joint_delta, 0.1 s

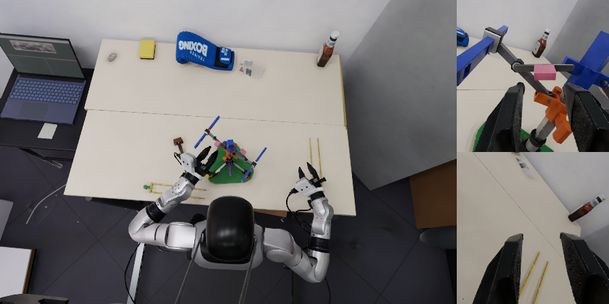R joints 21 -45 -31 -26 9 -1 31, 273 -266 149, 94 28 -21, 35 -63 69, 31. L joints -9 55 -14 -47 -81 7 22, 295 77 211, 85 -52 2, -48 -76 44, 32. Camera -13 14 1079, 33 1 -94, 6 -100 1

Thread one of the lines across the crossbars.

R517501473497552602498501 L500500500500500500500501
